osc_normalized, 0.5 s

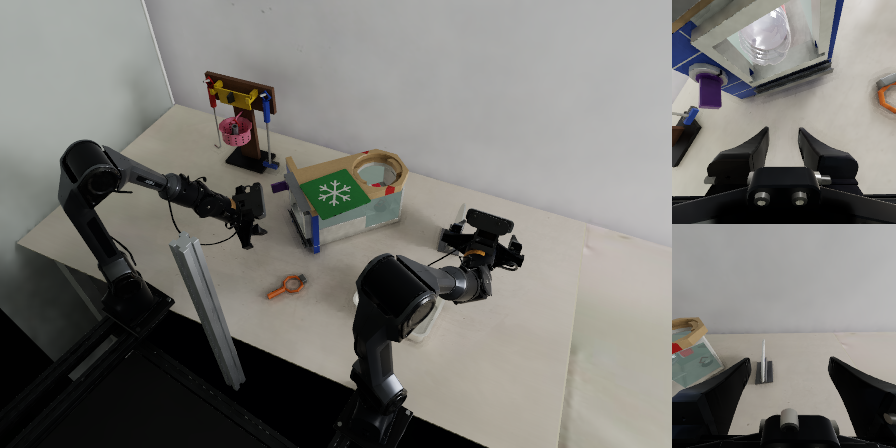R 396 -396 203, 94 -1 -34, -1 -100 0, 99. L 311 138 69, 53 -27 -80, -77 -54 -34, 37. Camera -352 -370 993, 60 27 -75, 41 -91 0

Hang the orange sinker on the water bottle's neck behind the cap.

[0.000, 0.000, 0.000, 0.000, 0.000, 0.000, -0.99, -0.301, -0.273, 0.035, 0.068, 0.458, 0.258, 0.25]
